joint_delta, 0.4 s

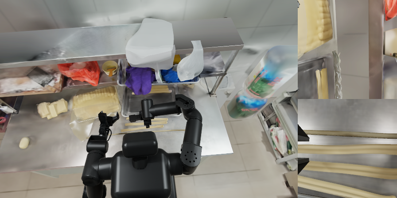R joints -87 -20 106 -103 -57 72 21, 378 -45 65, 0 0 -100, 100 5 0, 27. L joints 18 11 3 -135 10 38 -3, 459 223 182, 95 -14 -27, -15 -99 1, 107. Camera -159 -40 1373, 51 -2 -86, -6 -100 -1

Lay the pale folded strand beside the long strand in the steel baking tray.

R513509508517510489498499
